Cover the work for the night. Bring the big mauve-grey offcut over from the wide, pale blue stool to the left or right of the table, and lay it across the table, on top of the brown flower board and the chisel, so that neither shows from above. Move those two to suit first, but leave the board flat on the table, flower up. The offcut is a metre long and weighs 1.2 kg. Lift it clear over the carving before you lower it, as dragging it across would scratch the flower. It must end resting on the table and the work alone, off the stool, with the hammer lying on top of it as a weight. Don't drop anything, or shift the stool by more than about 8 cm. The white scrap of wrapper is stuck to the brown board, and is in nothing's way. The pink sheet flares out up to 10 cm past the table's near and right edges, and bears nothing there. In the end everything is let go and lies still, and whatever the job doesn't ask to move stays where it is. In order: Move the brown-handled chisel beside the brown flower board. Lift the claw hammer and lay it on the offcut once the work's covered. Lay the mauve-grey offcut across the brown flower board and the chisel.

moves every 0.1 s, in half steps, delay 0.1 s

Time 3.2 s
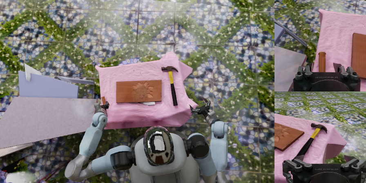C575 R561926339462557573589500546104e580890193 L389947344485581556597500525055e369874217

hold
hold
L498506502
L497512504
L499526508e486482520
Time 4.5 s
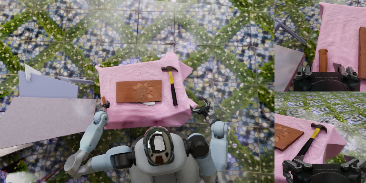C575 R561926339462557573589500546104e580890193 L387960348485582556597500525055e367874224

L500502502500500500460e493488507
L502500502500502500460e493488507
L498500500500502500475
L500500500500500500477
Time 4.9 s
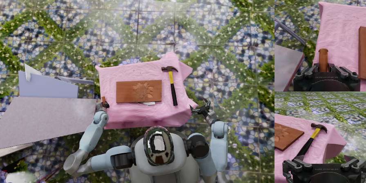C575 R561926339462557573589500546104e580890193 L388960348486582556597500525023e366873225

L498500500500500500477
L502500500500500500477
L500490500
L500478500
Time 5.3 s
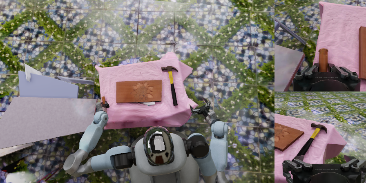C575 R561926339462557573589500546104e580890193 L387960348486582556597500525023e366872225

L500456502
L502442502e478446508
L504450503e480448509
L501462504
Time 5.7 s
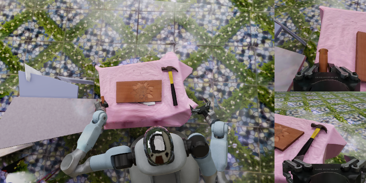C575 R561926339462557573589500546104e580890193 L387954347486582555597500525023e364867225

L504484499
L502492502
hold
hold
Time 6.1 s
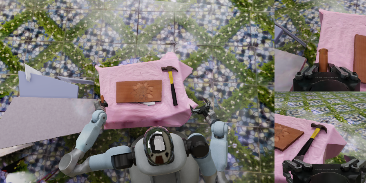C575 R561926339462557573589500546104e580890193 L387949348485582556597500525023e362864226

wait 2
L504498511
L504498521
L506500546500502500490
L508500567e514552549
L512498590502504498490e518556570
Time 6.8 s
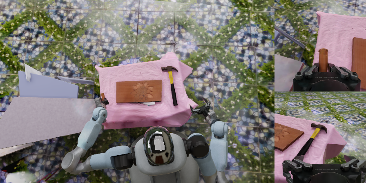C575 R561926339462557573589500546104e580890193 L388949352486582555597501524023e364870229

L512498604
L511500606502502500490
L512502602500504500490e515516596
L507514583e508496581
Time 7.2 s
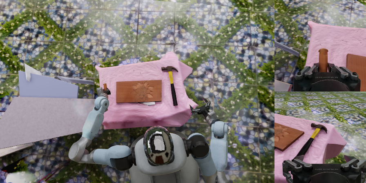C575 R561926339462557573589500546104e580890193 L393949374489582556598500520023e370883246

L500524565
L502540535
L499546516500502500490
L495540503e492480513
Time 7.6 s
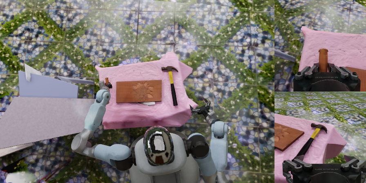C575 R561926339462557573589500546104e580890193 L394954385489581557598500519023e372884257

L496534497e487472514
L492518499
L496510499
L498504500
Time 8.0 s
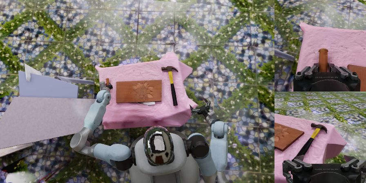C575 R561926339462557573589500546104e580890193 L394960385490582557598500518023e371881259

Le493486507
Le493486507
L494500499
hold
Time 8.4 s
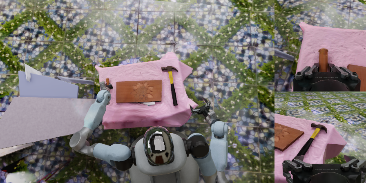C575 R561926339462557573589500546104e580890193 L394960386490582557598500518023e370880260

L498504498
hold
hold
hold
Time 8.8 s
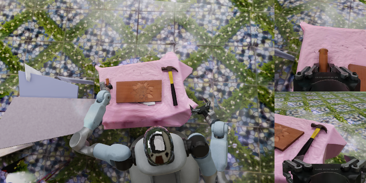C575 R561926339462557573589500546104e580890193 L394960385489582557598500518023e370880260

hold
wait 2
L500498500500500500523
L500498500500500500523
Re529474495 L500498500500500500520
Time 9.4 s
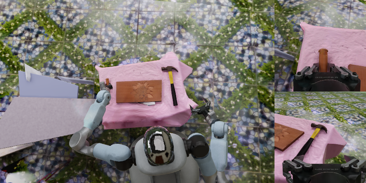C575 R561926339462557573589500546104e580890193 L394960385490582557598500518025e370879260

Re540466495 L500498500500500500506e490476512
R499504496 L500490498e486466512
L501480496
L504460491
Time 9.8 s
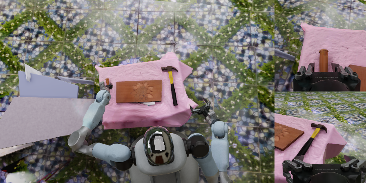C575 R561926339462557573589500546104e585886193 L393959385489582557598500519045e368875260

Re539466499 L504444487
Re545460498 L490432474501500506510
R499506496 L481436458502502513510e473442471
L463456434500504520507e470434454
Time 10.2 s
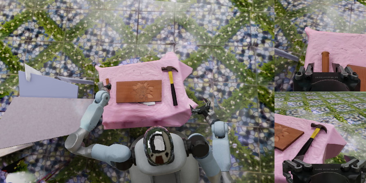C575 R561926339463557573589500546104e589882193 L392948381486581557598503519050e365870256

L448474417499506526500
Re530472501 L437496399498506532500
Re534468502 L429508388498506536500
R501504496 L430518382494508535500
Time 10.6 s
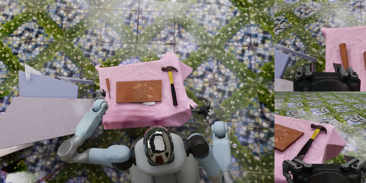C575 R561926339462557573589500546104e591880193 L378942365470575559595525516054e360857244

L428516381496506536500
L426516381496506536500
Re526476503 L427520377494506533500
Re530472503 L424518379496504534500
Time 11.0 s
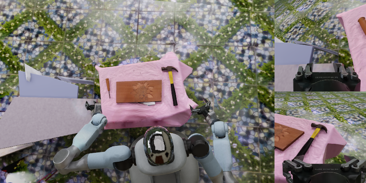C575 R561926339462557573589500546104e593879193 L361942343453565560585552510054e359846231

L422518378496504536500
L423520376494504535500
L419520376494504535500
R490502510498502500460e528490515 L415520375496502536500
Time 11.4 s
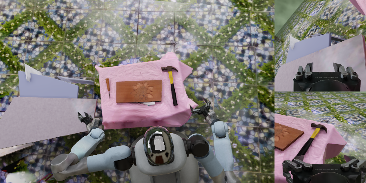C575 R561926339462557573589500546104e596876194 L345943321440550563568573507054e359836225

R482506519496506499460e538498527 L411518372496502536500
R461514536491510496462 L411518372493504537500
R443520555485514495481 L407516374493502537500
R419516577484516497492e626528683 L411524382496502536500
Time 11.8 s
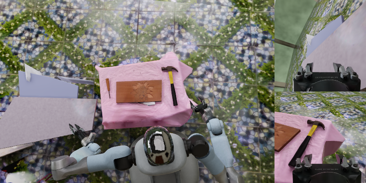C575 R558930344470563571592501538061e602880203 L328944299431532565545589504054e359836225

R411522586483518495500 L414526389496504536500
R411542588474522489500e608516806 L417542408494504533500
R410552594468524486500e535550825 L418554426494502531500
R415556601469524482500e473564806 L425570452497504528500e520616489
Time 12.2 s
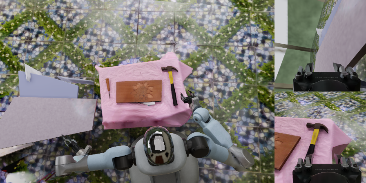C575 R544933357476568569596506528056e618886233 L313948282427517567524597502054e359846227

R418554605471522479500e421570768 L425580464497504526500e534628480
R426546596481516482500e411556701 L429570465498500524500
R436536582492508490500e421534632 L441556477498500520500
R469528547497504495500 L457536488499500514500
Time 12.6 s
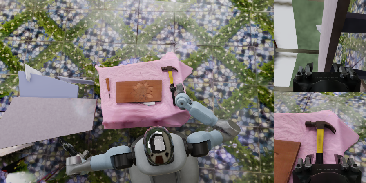C575 R526943376491581558599501514056e607900280 L300966275427504569506600500054e366872226

R492522523 L471520491500502510500e529550487
R498512510e506484521 L483504495e515522486
R502506500e513480517 L488498490
R508502499 L494498499
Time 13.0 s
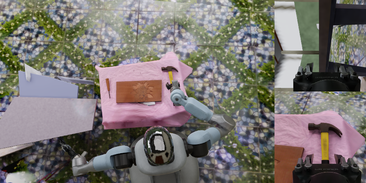C575 R522947381492582557599500512056e602901288 L295970273428500569500600500054e371882224

R507502497
R506502499
R506502499
R504502499
hold
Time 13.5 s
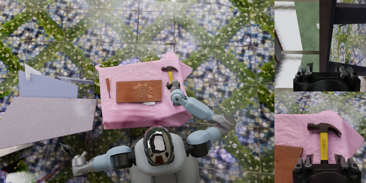C575 R523947381493582557599500512056e603900289 L295970273428499569500600500054e371882224

hold
hold
R502506502 L493500507500500500495
R501512504 L485500514500500500495
R501526508e515476519 L470498529
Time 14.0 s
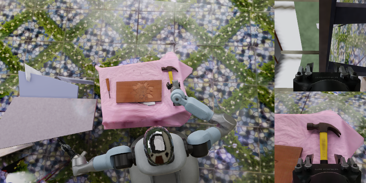C575 R523947381493582557599500512056e603899289 L294970274428500569500600500052e371883225

R499538508e516472523 L458498541
R504540513 L448494550
R500540512 L446494553e512524510
R500536512e505484519 L446492551e516528513
